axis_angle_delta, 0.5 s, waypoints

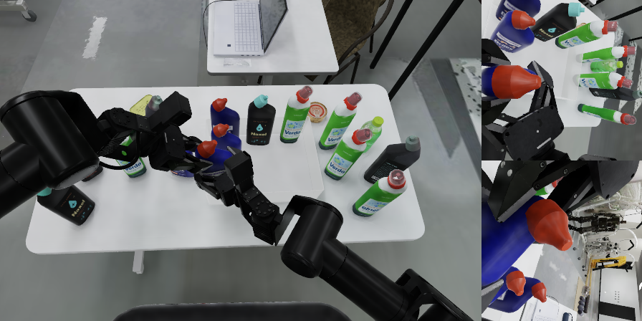R 480 39 235, 80 53 -27, 55 -83 0, 85. L 461 57 281, 16 -67 -73, -97 -23 0, 36. Camera 146 -7 851, 47 -3 -88, -2 -100 2

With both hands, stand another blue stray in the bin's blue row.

right position: 6.5 -3.1 -5.9; rotation: -0.02 0.00 -1.00 11.0; gripper: 4.4
left position: 6.7 -2.8 -6.1; rotation: 0.04 -0.02 -1.00 10.7; gripper: 0.0
